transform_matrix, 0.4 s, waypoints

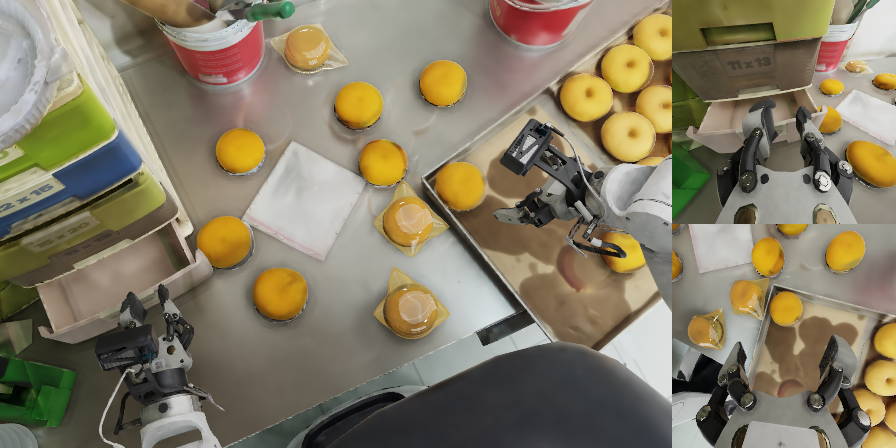R 367 -351 142, 55 30 -78, 46 -89 -1, 108. L 439 199 145, 98 -13 -11, -14 -99 -3, 26. Camera 197 23 1001, 26 -12 -96, -42 -91 0
right matrix: 0.696 0.465 0.547 0.367 0.358 -0.885 0.297 -0.351 0.623 -0.011 -0.782 0.142; gripper: 0.108
left matrix: 0.107 -0.135 0.985 0.439 -0.040 -0.990 -0.132 0.199 0.993 -0.025 -0.112 0.145; gripper: 0.026

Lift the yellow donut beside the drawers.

right matrix: 0.738 0.531 0.416 0.374 0.453 -0.847 0.277 -0.286 0.500 -0.016 -0.866 0.131; gripper: 0.100
left matrix: 0.107 -0.409 0.906 0.413 -0.116 -0.911 -0.397 0.151 0.987 -0.063 -0.145 0.116; gripper: 0.050
